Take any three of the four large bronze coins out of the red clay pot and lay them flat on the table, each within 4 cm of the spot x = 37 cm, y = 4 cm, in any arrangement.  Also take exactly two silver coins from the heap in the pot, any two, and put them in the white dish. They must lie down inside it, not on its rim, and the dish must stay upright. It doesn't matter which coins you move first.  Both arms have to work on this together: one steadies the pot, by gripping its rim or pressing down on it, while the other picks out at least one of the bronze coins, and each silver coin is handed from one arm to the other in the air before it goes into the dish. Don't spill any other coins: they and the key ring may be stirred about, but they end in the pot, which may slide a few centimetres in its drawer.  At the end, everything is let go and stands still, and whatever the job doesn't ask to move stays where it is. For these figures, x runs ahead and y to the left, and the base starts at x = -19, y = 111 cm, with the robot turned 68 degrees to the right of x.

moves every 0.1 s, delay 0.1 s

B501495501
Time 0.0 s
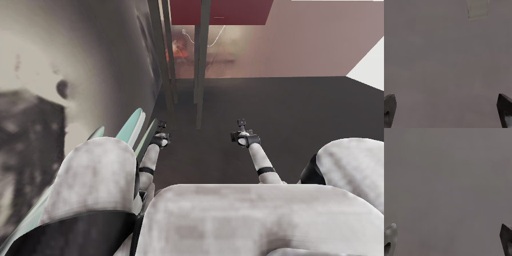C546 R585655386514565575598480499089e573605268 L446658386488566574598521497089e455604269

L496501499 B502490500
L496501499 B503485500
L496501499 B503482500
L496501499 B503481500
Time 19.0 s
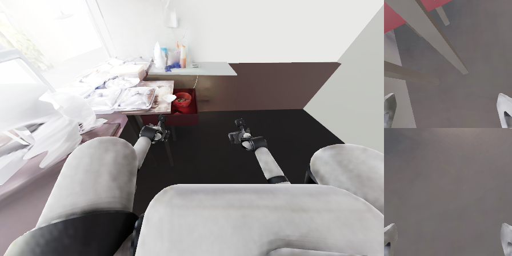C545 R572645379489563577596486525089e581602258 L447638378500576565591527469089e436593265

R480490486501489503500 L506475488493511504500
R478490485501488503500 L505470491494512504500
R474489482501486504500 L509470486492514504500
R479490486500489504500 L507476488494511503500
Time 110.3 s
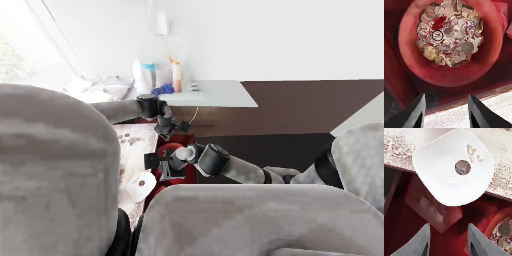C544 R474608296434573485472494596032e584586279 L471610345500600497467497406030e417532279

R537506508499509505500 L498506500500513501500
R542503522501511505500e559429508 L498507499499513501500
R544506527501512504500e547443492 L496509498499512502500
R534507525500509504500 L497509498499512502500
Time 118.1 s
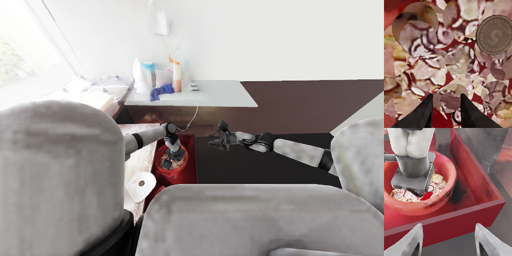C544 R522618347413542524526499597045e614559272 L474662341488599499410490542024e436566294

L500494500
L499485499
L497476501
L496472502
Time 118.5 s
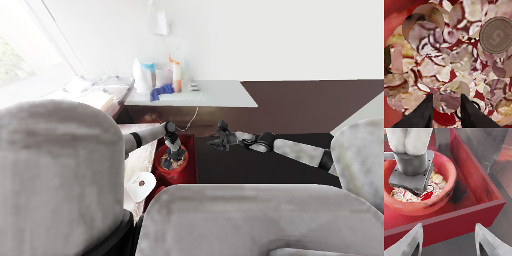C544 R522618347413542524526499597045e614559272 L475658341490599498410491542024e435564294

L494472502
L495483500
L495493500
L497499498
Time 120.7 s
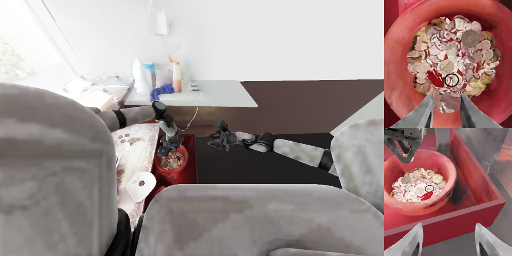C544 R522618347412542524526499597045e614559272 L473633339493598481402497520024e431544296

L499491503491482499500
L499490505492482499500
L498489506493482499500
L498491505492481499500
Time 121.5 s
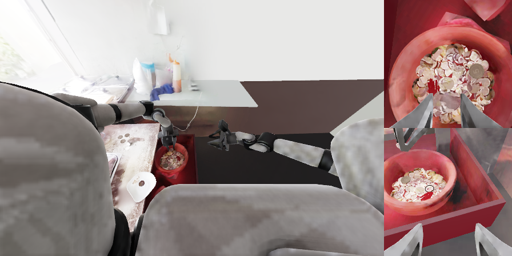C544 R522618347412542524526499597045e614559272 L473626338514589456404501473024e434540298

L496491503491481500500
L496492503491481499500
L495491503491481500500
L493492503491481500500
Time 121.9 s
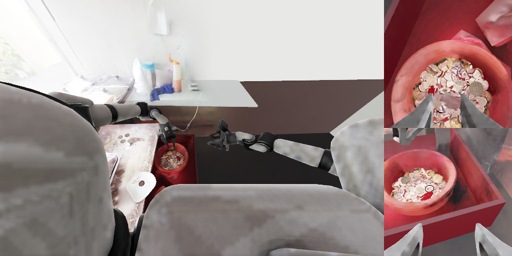C544 R522618347412542524526499597045e614559272 L474623338528582450413498450024e433538297

L495492501491482500500
L495492502491481499500e498491497
L495492501490481500500e498490496
R491497499506499504500 L495490505491481500500
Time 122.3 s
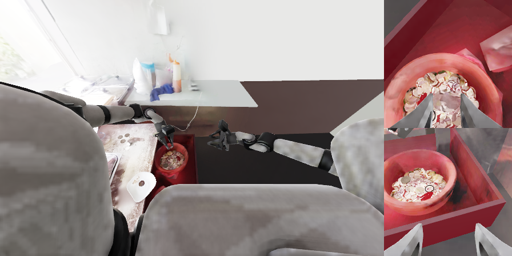C544 R521617347412541524525498597045e613561271 L472621337542573447428490431024e430536294

R482495497512497509500 L497489506492481499500
R478496497515497511500 L497490504492482499500
R480500497514498511500 L497491501491482499500
R480497499514498511500 L497491502491482499500
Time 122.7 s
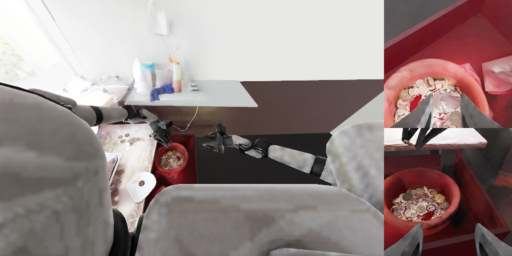C544 R512615344406522524521483596045e609569270 L472617337556565450447482417024e428534291

R479496498514497512500 L497490503491481499500
R479496498514497512500 L497490503491481499500
R479497497514497511500 L497491503491482499500
R478497496514497511500 L497491504491482500500
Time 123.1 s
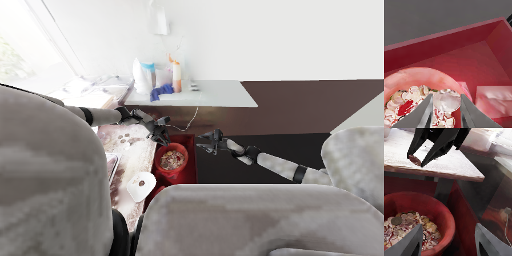C544 R504613343403502522521467592045e601581270 L472614337569557456468471410024e425531287

R477496497515497512500 L497491503491481500500
R477496497514497512500 L497491503491481499500
R477496496514496511500 L496491503491481499500
R477495496514496511500 L496491503491482500500
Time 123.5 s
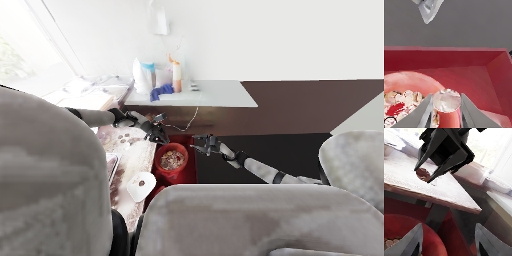C544 R496612341403482515522452585045e588592271 L471610337580550468490459410024e422528283

R477495497515497511500 L497491503491482500500
R475494496514497512500 L496490504491481499500
R474493497514496512500 L496491503491481499500
R469490498512497510500 L495493502491483500500
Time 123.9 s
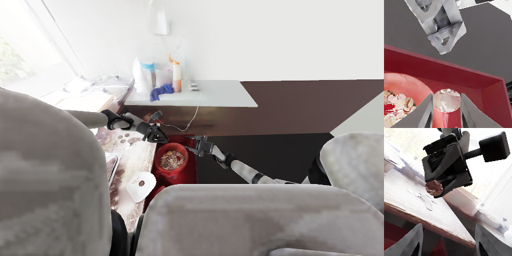C544 R487611339406465506527440576045e572598276 L471607338588544482510447416024e420525279

R466486499511497509500 L496493503492485500500
R470484498509498508500 L497494503494488500500
R475489500504499503500e474502504 L497495502496491501500
R481490501 L497497501497493501500
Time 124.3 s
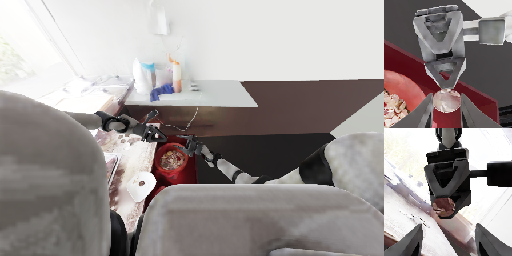C544 R476606339409458499530435570045e559600279 L470605338590542492521440423024e418522275

R484494500 L497497502497494501500
R487496500 L497498502497495501500
R489494501 L498498502498496501500
R492495501 L498499501498496501500
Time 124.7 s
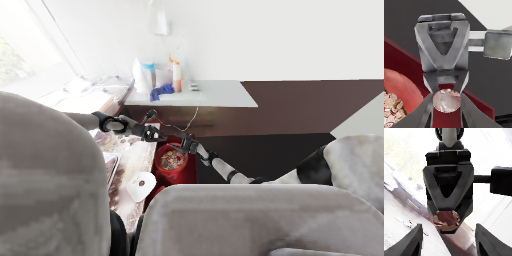C544 R471604339409458499529435570045e556601278 L470604338591542496525438426024e418521274

R493496501 L498499501498497501500
R493497501 L498499501498497501500
R492497501 L498499502499497501500
R493496501 L498499501499497501500
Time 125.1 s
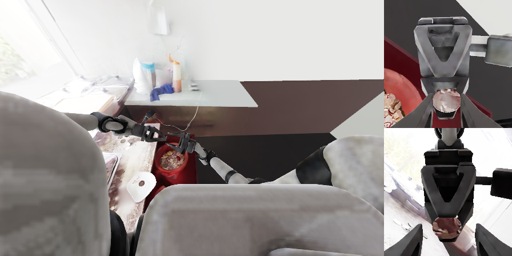C544 R469603339409459499529435570045e555601278 L470604338591541497527436428024e418521273

R496498501
R499499501
L499500502
L499500502
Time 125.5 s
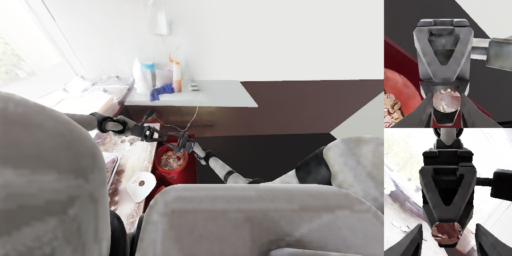C544 R468603339409458499529435570045e554601278 L470604338591542499528436428024e418521273

hold
hold
hold
hold
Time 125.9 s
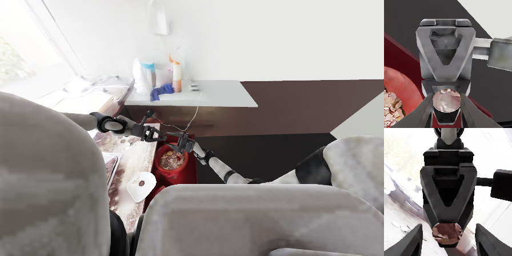C544 R468603339409458499529435570045e554601278 L470604338591542499529436429024e418521273

R499499500
R498499499
R499499499
hold
R500499500500500501474
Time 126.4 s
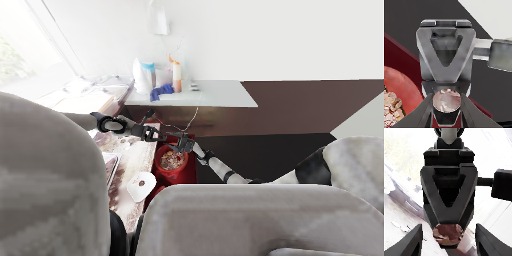C544 R467603339409458500529435570045e554601277 L470604338591542499529436429024e418521273

R500499500500500500474
R500498500500500500484
R501500500
hold
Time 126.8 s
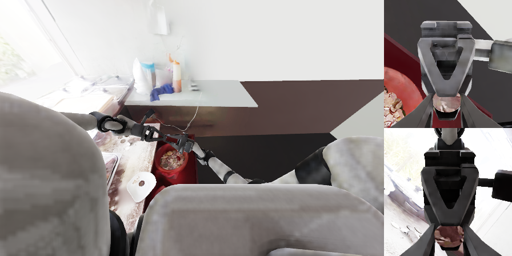C544 R467602339409458499529435570023e554601277 L470603339591542499529436429024e418521273

hold
R500499500500500500506
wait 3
L500500500500500500514
L500500500500500500514
L500499500500500500510
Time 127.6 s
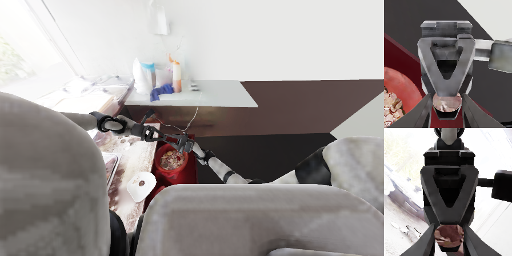C544 R467602339409458500530435570023e554602277 L470603339591542499529436429035e418520273

hold
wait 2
R511505493499499495500 L488491502
R521511486498498491500 L477481504
R520511489498499493500 L479485503
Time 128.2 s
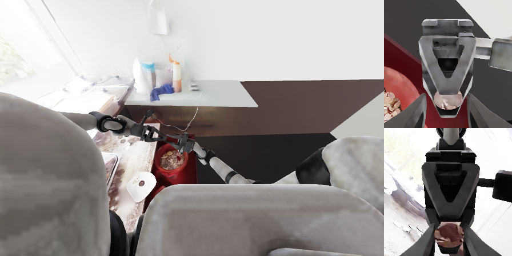C544 R471602336407462499526434570023e559602275 L467601338591541498528434430036e418520272

R507509484497498489500 L485479511
R498502476497496485500 L491473515
R500498480499496489500 L494477514
R502506482498497487500 L498487508
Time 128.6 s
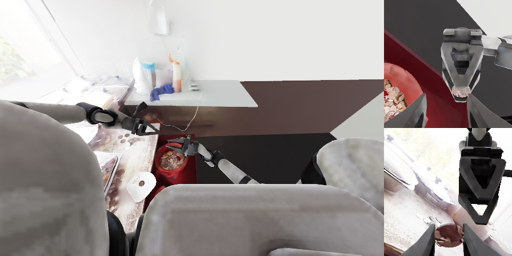C544 R472603330403477496513433573023e572602268 L461593343590543500530436429036e418517271

R500506477496497483500 L501498500
R499498468497495481500
R500504470497496480500
R500506471497496480500
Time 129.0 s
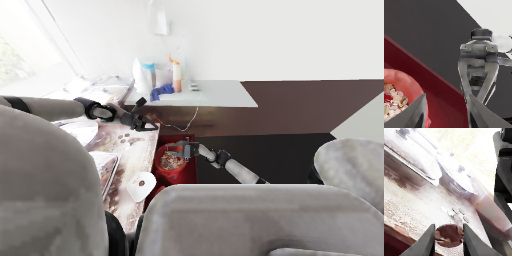C544 R471604319400504494493438578023e583598264 L462592344591542500529436429036e418516271

R499505472497495480500
R497504474497495480500
R495504477497495480500
R493504479497495480500
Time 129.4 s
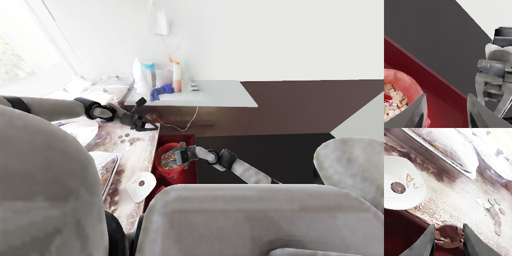C544 R469606310405527487474447580023e589595265 L462592344591542499529436429036e418516271

R492504481498496481500
R489504483498496481500
R487503484498495481500e489489529
R485501487498495482500e483488535
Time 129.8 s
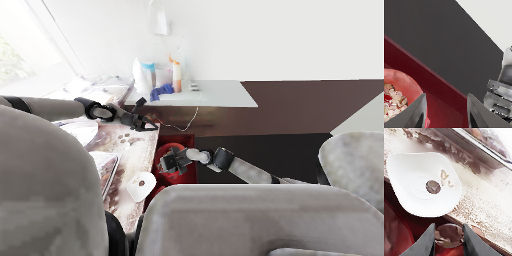C544 R465610300418554479455463581023e586591273 L462592344591542499529436429036e418516271

R484502489499496482500
R483506490499496481500
R481506487498495482500
R482503491498496484500
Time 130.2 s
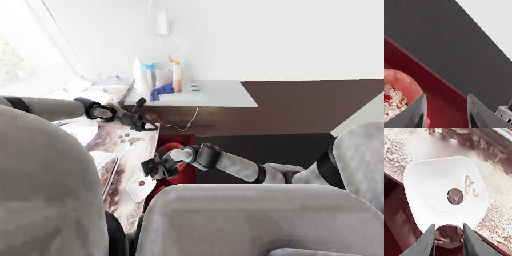C544 R458613295436572472443480580023e576588285 L462592344591542499529436429036e418516271

R485502492499497486500
R488501494499497488500
R492500497500498494500
R493500498500498495500
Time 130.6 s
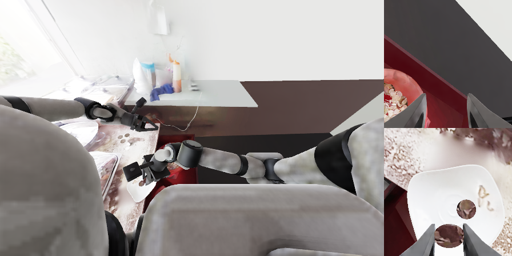C544 R454613293446579469439489578023e566585291 L462592344591542499529436429036e418516271

R495503496499498494500
R494501496499498493500
R494500496500498494500
R494501496500498494500
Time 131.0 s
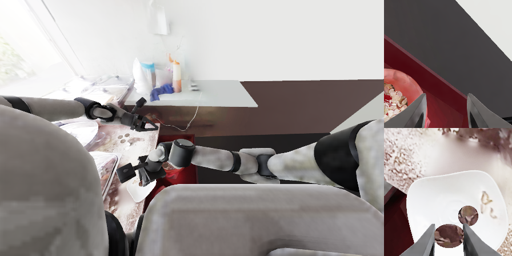C544 R453615291454582467437495577023e561583294 L462592344591542499529436429036e418516271

R494502496499499494500
R496501498499499496500
R498500498
hold
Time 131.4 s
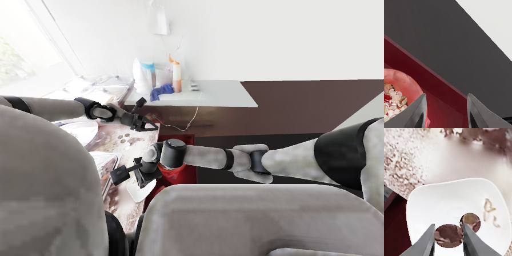C544 R451615290458584466436499577023e557582296 L462592344591542499529436429036e418516271

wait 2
R500507499
R500511499
R500513500
R499510500
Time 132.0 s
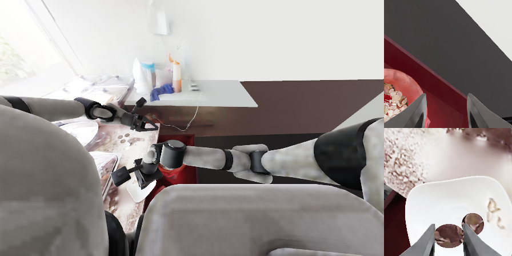C544 R451618290460585465435500576023e557582296 L462592344591542499529436429036e418516271

R500510500
R500509500
R500509501
R500509502
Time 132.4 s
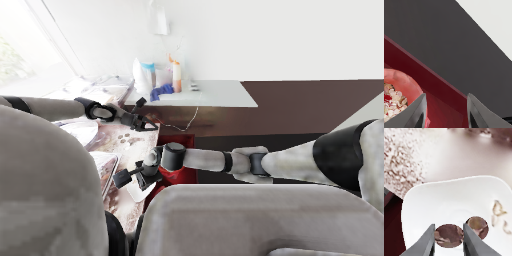C544 R451621289460585465435500576023e557583295 L462592343591542499529436429036e418516271

R500507501
R500504501501500500514
R500502501501500500510
R500501502501500500506
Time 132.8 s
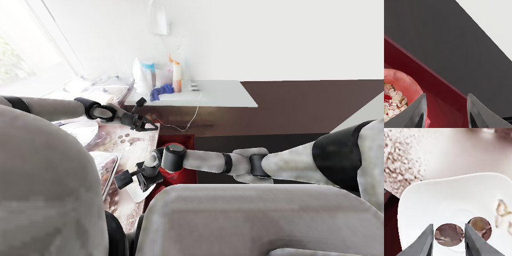C544 R451623289460585465435501576033e557584294 L462592343591542499529436429036e418516271

hold
hold
hold
hold
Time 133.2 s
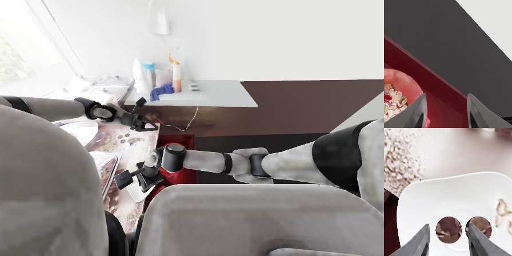C544 R451623290460585466435500576033e557583295 L462592343591542499529436429036e418516271

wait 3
R501483501
R502466502
R502453501500500500528
R501451501500500501528
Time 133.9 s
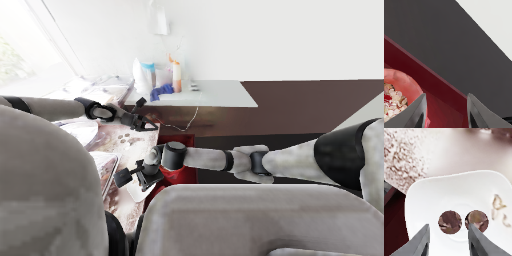C544 R452612291460586467436499577050e557580298 L462592343591542499529436429036e418516271

R502453500499499501517
R502454499
R501471499e497479514
R500487496e498487508
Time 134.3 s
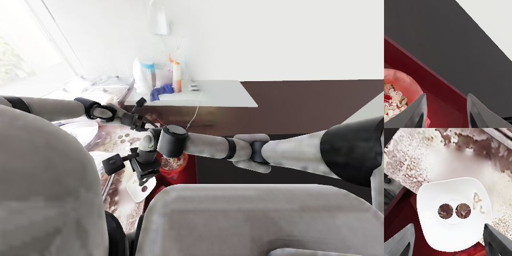C544 R452598291459585467435499576059e556574302 L462592343591542499529436429036e418516271

R500497498
R501499498
R501499498
R501499498
R501499498
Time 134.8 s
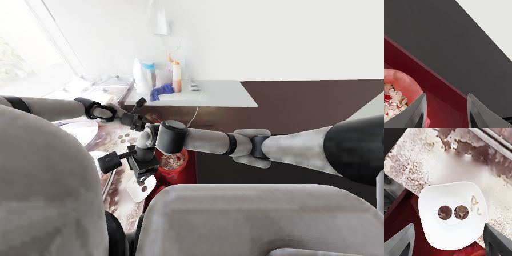C544 R452598291459585467435499576059e556572303 L462592343591542499529436429036e418516271

hold
hold
hold
hold
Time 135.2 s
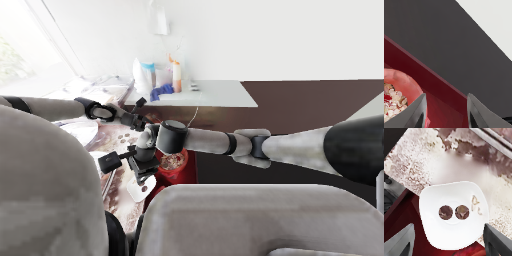C544 R452598291459585467435499576059e556572303 L462592343591542499529436429036e418516271

hold
hold
hold
hold
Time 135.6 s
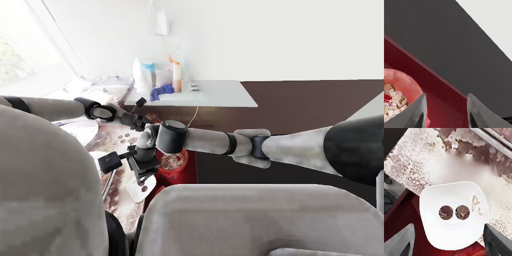C544 R452598291459585466435499576059e556572303 L462592343591542499529436429036e418516271

hold
hold
hold
hold
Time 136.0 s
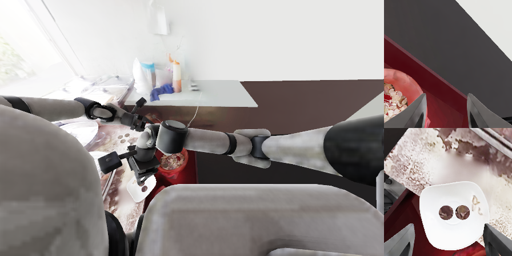C544 R452598291459585466435499576059e556572303 L462592343591542499529436429036e418516271

done
